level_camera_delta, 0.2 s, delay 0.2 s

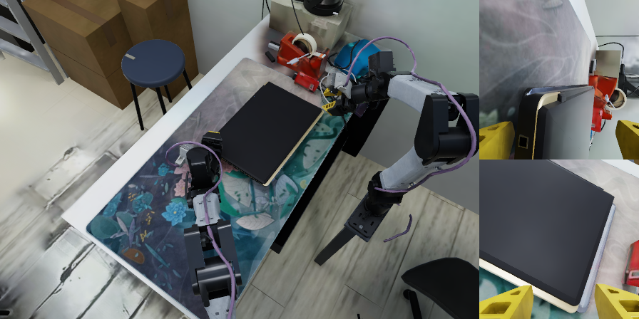R 280 765 660, -74 61 29, 19 -23 95, 43. L -82 841 537, 13 34 93, 10 -94 33, 74. Camera 899, 0 87 50, 100 0 0

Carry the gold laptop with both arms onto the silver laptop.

R503501492501499501499 L502504498499503500502
